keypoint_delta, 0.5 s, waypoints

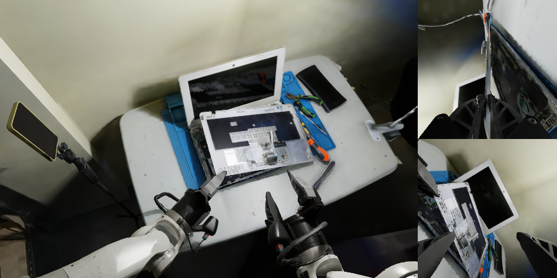R 161 678 196, -26 27 93, 41 -84 36, 82. L 32 781 257, 65 15 75, -21 98 -2, 6. Camera 860, 0 91 42, 100 0 0

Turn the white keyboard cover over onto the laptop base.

R500500500500500500500500500 L502489500500502498499514499
